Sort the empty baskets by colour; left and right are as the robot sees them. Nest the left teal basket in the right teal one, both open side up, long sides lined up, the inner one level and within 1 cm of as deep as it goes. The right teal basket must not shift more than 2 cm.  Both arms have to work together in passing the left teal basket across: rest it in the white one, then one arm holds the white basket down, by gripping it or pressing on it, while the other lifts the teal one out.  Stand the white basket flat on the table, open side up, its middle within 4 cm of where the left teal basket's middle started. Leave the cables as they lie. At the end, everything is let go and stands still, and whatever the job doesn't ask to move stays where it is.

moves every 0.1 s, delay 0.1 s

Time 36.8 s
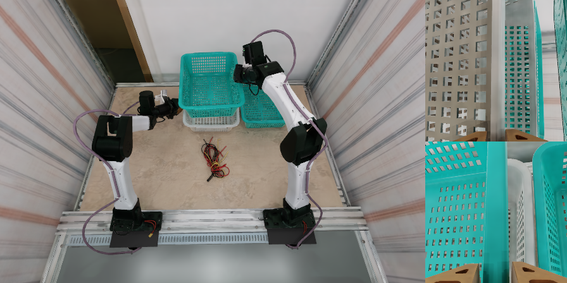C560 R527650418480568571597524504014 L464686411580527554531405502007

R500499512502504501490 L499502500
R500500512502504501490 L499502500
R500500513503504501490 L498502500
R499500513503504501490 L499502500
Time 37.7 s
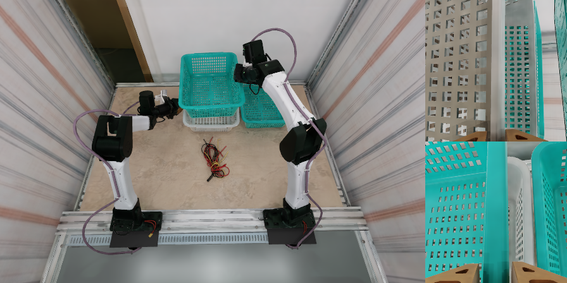C560 R527650418481569570597524503014 L464686411580527554531405502007

R499501512503504501490 L499502500
R500499510503503501490 L499502500
R500498509503503501490 L499502500
R500498509503503501490 L498502500
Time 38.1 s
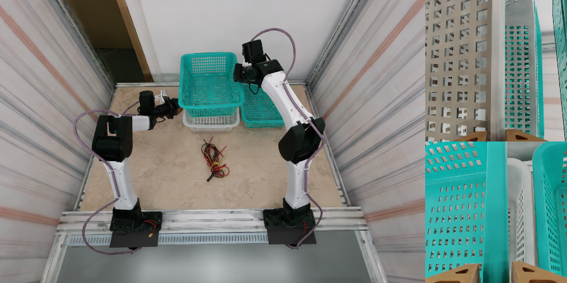C560 R527651418481569570597524503014 L464686411580527554531405502007

R500498509503503501490 L499502500
R500498510503503501490 L499502499
R500498510503503501490 L499502499
R500498509503503501490 L499502499
R500498509503503501490 L499502499
R500497508503503501490 L499502499
R500497508503503502490 L499502499
R500497508503503502490 L499502499
R500497508503503501490 L499502499
R500497508503503501490
R500497508503503501490 L500502499
R500497508503503502490
R515497510503503501490 L500500499499500500516
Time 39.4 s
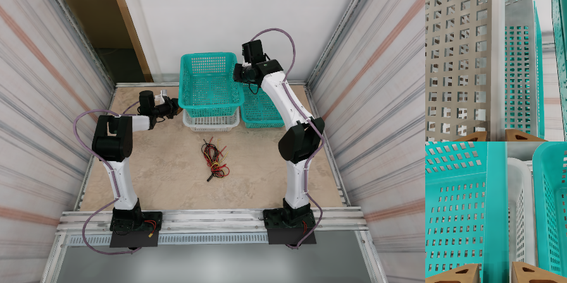C560 R527651419481569570597524503014 L464686411580527554531405502007

R530498510503503501490 L500498499499500500516
R542498511503502501490 L501494499500501499510
R551498509503502501490 L502490498500502498520
R552491505504500501490 L502487498501502498520
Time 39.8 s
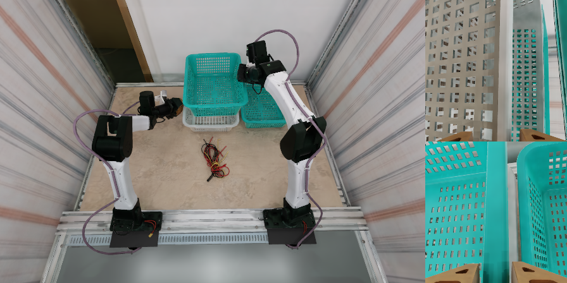C560 R534654421484570569597523500014 L464687411578530555533406504027

R545481501506497502490 L502484499501502497511
R540474498507496503490 L503483500502501502500
R540475497506495503490 L504482501503500507500
R540476497506495503490 L503481502504499511500
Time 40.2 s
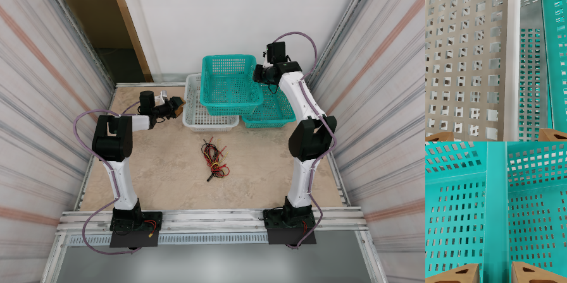C560 R552657424486571569597522497014 L463688411577532555535407506042

R539477497506495503490 L504479501505499513507
R538478496506495502490 L506475500506499514507
R537478495506494502490 L506475500506499515500
R537479496506494502490 L505477500506498515500
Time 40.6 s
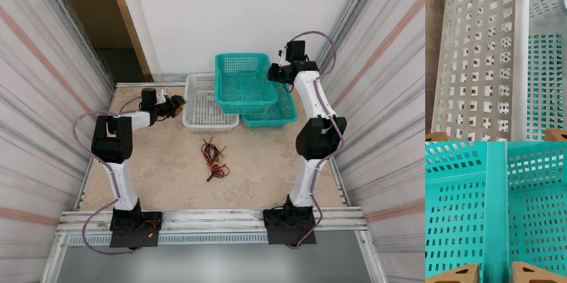C560 R567656425487570570597522496014 L463688412570543557549413506048

R537479496505494502490 L504479501505498515500
R537480497505494502490 L503480501505498514500
R535487499505494503490 L503479501505498515506
R533499500503493503490 L502478502506497515506
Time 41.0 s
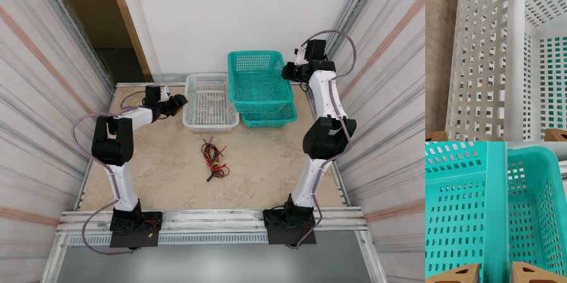C560 R582653425487568572597522497014 L463689413560553560563423505050

R530512501501493503490 L503477502506497514500
R521527504500493503490 L503477504507498515500
R512538506500494503490 L503478505507498516500
R504539506501494503490 L503478506507498514500
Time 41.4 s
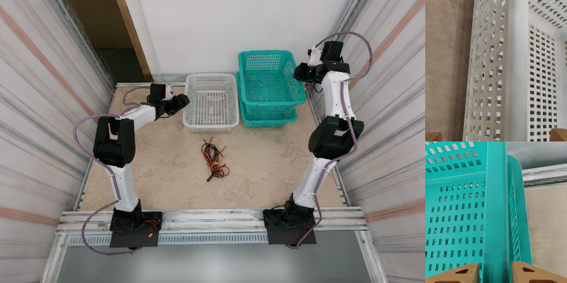C560 R595655424487567573598522498014 L464689414549562562576435505054

R499546505500495504490 L503481506507498514500
R496545505501495504490 L503486506507498514500
R495541506502495504490 L502488506507498513500
R495538506502496503490 L503490506506498513500
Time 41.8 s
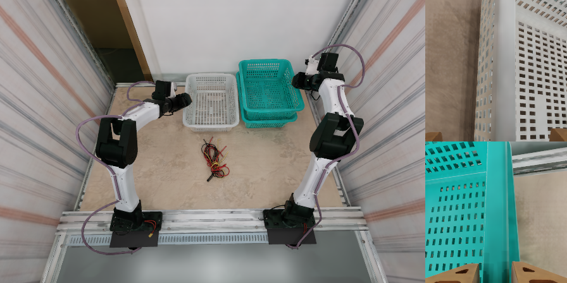C560 R596668425486568571598522498014 L464688415537566565586448503054

R495532506503496503490 L503492507506498513500
R495529505503496503490 L503494508505498512500
R496526504502496503490 L503497506504498509500
R496525503501497503490 L503502505503498508500
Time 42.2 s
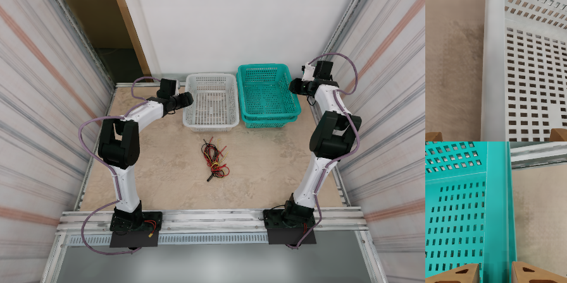C560 R596676426485567573598522500014 L464685417527567570592461501054

R496524502500497503490 L503505505502498507500
R496524500499497503490 L503506505501499507500
R497524499498498503490 L505505505501499506500
R497525498498498503490 L505505505501499505500
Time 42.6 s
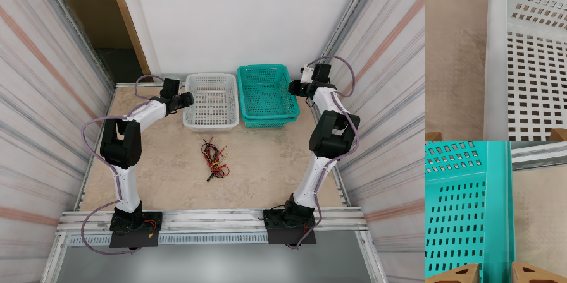C560 R596678427485566574598522501014 L464686418520567571596471501054

R497526498498498503490 L505505504501499505500
R497526498498498504490 L505505504501499504500
R497523498498498503490 L505505503
R497520498498498503490 L505504503
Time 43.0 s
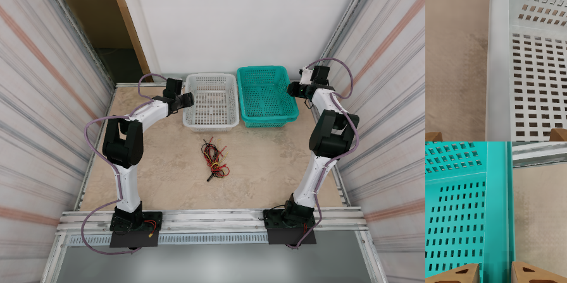C560 R596681427484565574598522501014 L464686418514568572597478501054

R498517497498498503490 L505503503
R498517497498499503490 L506502502
R498517497498498503490 L506502502500499497500
R497517497498498503490 L506502502500499497500
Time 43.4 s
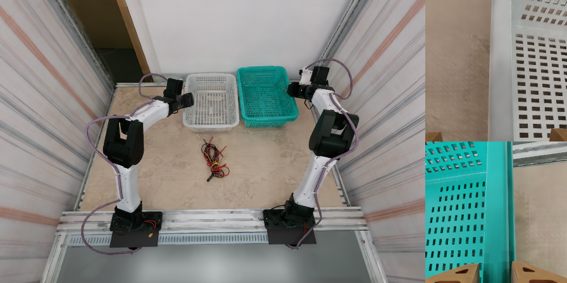C560 R596681427484565574597522502014 L464687419513568572598479502054

R498517497498499503490 L506501502500499497500
R497517497498498503490 L505501502500499497500
R497517497498498503490 L505502501500499497500
R498516497498499503490 L505502501500499497500
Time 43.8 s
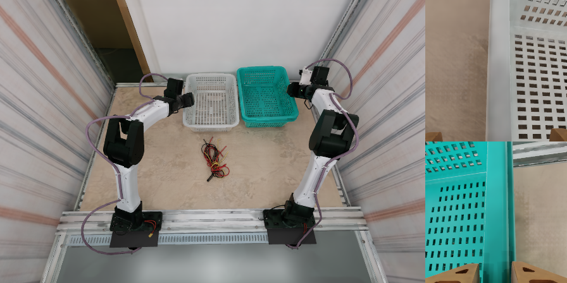C560 R596681427484565574597522502014 L464687419513568572598479502054

R498516497498499503490 L505502501500499497500
R498517497498499503490 L505502501500499497500
R498517497498499503490 L505502501500499497500
R498517497498499503490 L505503501500499497500
R498516497497499503490 L505502501500500497500
R498516497497499503490 L504501501
R497515497497499503490 L503499501501499497500
R498514497498499503490 L503499501501499497500
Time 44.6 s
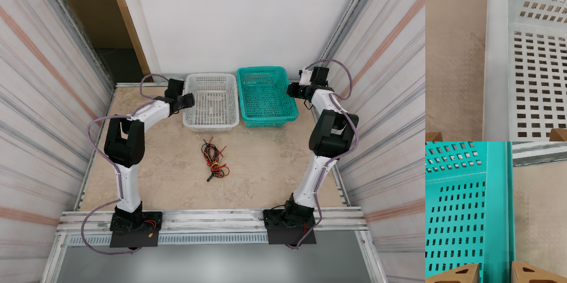C560 R596682427484565574597522502014 L465688419513568572598479502054

R498514497498499503490 L502499501501499497500
R498514497497499503490 L502499501
R497514497497498503490 L502499502
R497514497497498503490 L502499501
R497514497497499503490 L502498501
R497514497497498503490 L502499501
R497514497497498503490 L502499502
R497506497497499503514 L502505501501501497500
R497498497497498503513 L501510501501502497500
R498494497497498503531 L501516501501502497492
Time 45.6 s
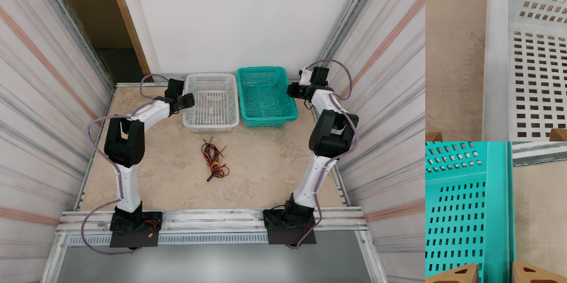C560 R596682428483565574597523502020 L465688419513568572598479502054

R500493496497499502521 L500522501501502497492
R502487487495499502520 L500520500500501498488
R503482477493499502509 L500514500500501498492
R504470471494499502500 L501506501501502497495
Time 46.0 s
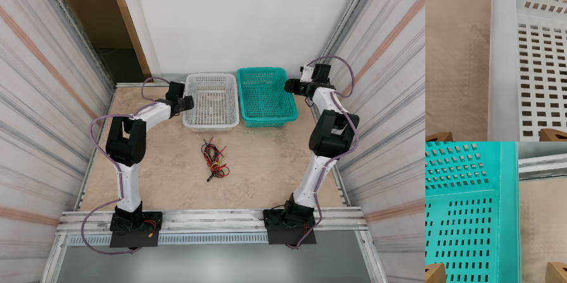C560 R595678429482563576597523504052 L465692419513569571598479502041

R503462462495500501500 L501503501502502497491
R499454455 L502503501502502497492
R494455451 L502503500502502497500
R490471448496498501500 L501504500501501497469
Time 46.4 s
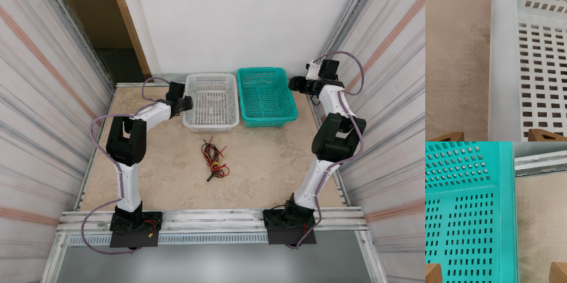C560 R597667422483563576597524502054 L465692419513568572598479502031

R490489450493498501500 L500504500501501497469
R491501455492498502500 L499505499501501498488
R492505461492498501500 L499506498500501498488
R493503465493498501500 L499506498500501499488
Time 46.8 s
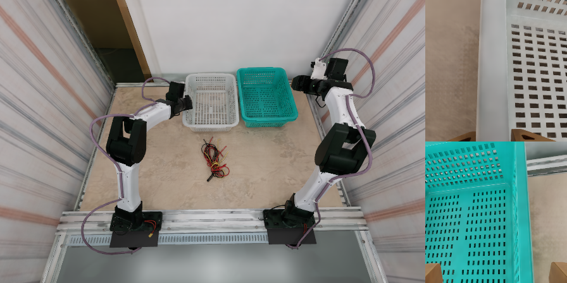C560 R594659412482562577597524503054 L466692419515568572598478500013

R494500468494498501500 L498506498
R496501473494498500500 L498506498
R497503477494498500500 L498506499
R497507480494498500500 L498506498
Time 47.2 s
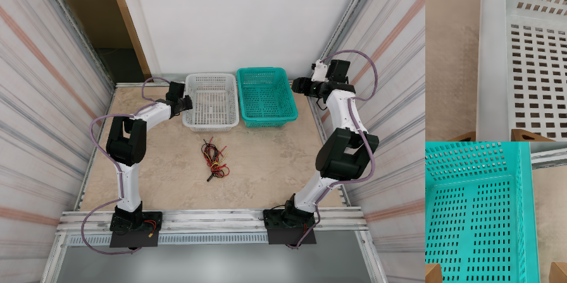C560 R593657408482562576597525503054 L466692419515568572597478500013

R497508481494498500500 L498503498
R498508481494498500500 L498500498
R498506482494498500500 L498497498
R498506482494498500500 L498495499
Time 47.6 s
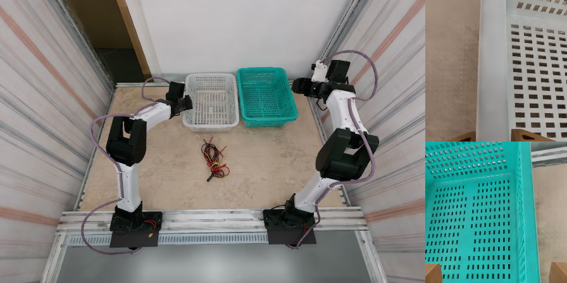C560 R593657408482563576597525503054 L466692419515568572597478500013

R497506482494498501500 L498492499
R498505483495498501500 L498492499
R498505483495498500500 L498492499
R498505483495499500500 L498492499
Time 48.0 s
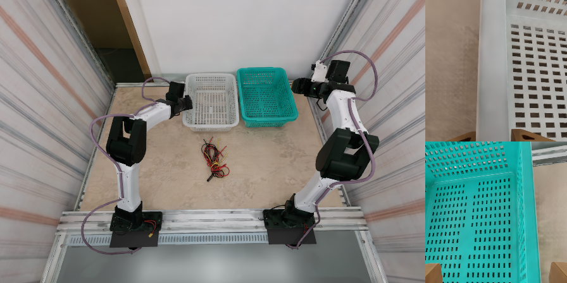C560 R593657408482563576597525503054 L466692419515568572597478500013

R498505483495499500500 L498492499
R498505483495499500500 L499492498
R498505483495499500500 L499493498
R498505483495499500500 L499493498
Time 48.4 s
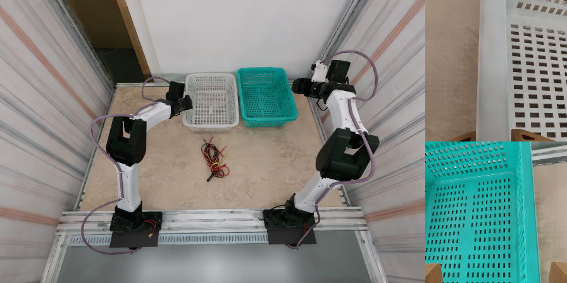C560 R593658408482563576597525503054 L466691419515568572597478500013

R498504485495499500500 L499493498
R499503489496499500500 L499493498
R499504494 L499493498
R499505496 L499493498
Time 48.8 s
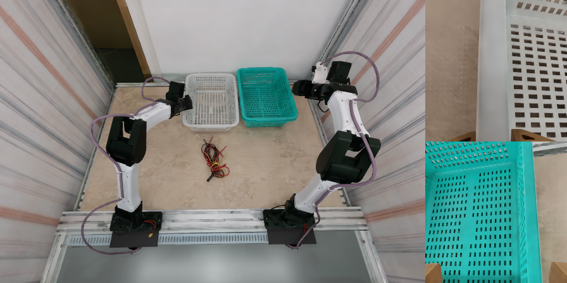C560 R593658404481565574597525503054 L466691419515568572597478500013

R500504497 L499493498
R500503498 L498493498
R500503498 L498494498
R500503498 L498494499
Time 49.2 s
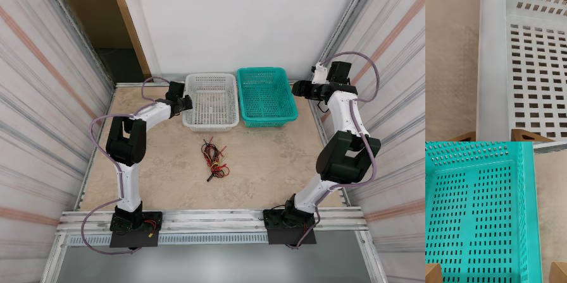C560 R593658404481565573597525503054 L465691419515568572597478500013

R499503498 L499494499
R499503498 L499494499
R499502498 L499494499
R500502499 L499494499
R499502499 L499494499
R500502499 L499494500
R500502499 L500495500
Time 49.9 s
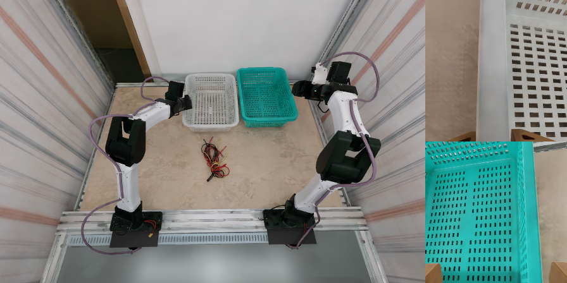C560 R593658404481566573597525502054 L465691419515568571597478500013

R499502499 L500496501
L500496501
R499502499 L500496502
R499502499 L494479502
R499502499 L487462502
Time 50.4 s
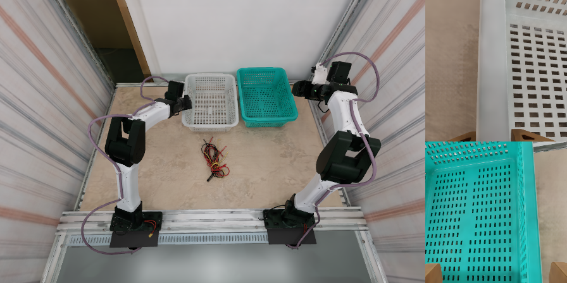C560 R593658404481566573597525502054 L465691418515569571598478500013

R499502499 L476450503
L468442505504500498490
L464449506506500497490
L463458507507500496490
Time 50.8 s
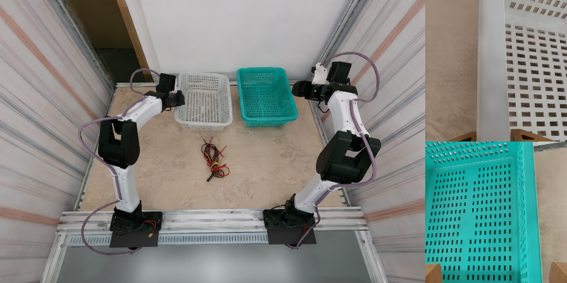C560 R593658404481566573597525502054 L455682417512572568598481502012

L467464507507502496490
L484471508508503495490
L484475508508504495490
L480477509509504495490
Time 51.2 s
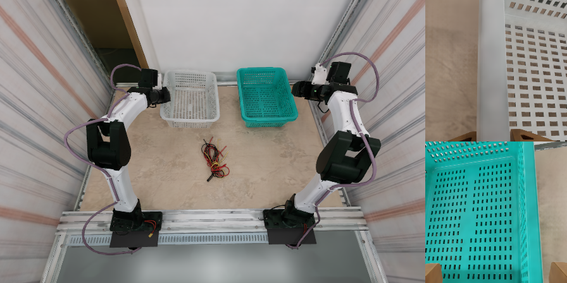C560 R592658403481566572597525503054 L440678417510574567598482505012

L473479508509504495490
L479480508509503496490
L477483506508502496490
L477486506508503496490
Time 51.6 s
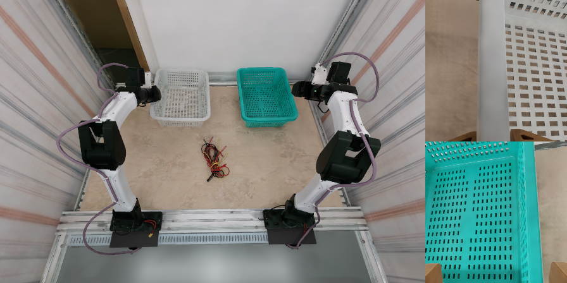C560 R592658403481566572597525503054 L429676417511573568598481505012

L473488505508504496490
L482488505507504496490
L478488506508503496490
L477489507508504496490
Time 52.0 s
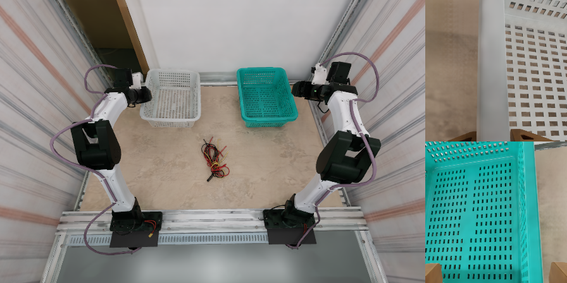C560 R592658403481566572597525503054 L418677417511573568598481505012

L472491507508505496490
L482491507507504496490
L481501509507504497490
L484511511506504497490
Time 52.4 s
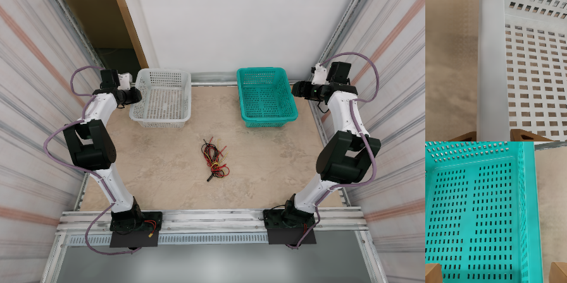C560 R592658403481566572597525503054 L407676416511572569598480506012

L488514512506505496490
L491525514506504496490
L492534516505504496490
L496539518505504496490
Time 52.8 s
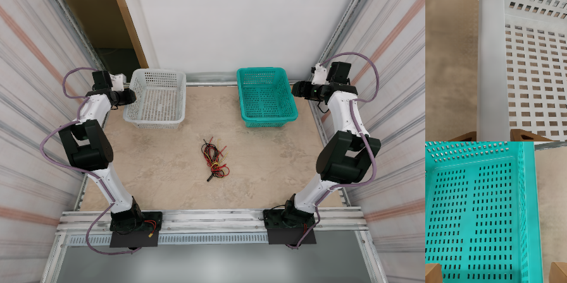C560 R592658403481566572597525503054 L401678415511571570598480504012

L500531518505504496490
L502524517507503497490
L502518518508503497490
L502521517507502497490
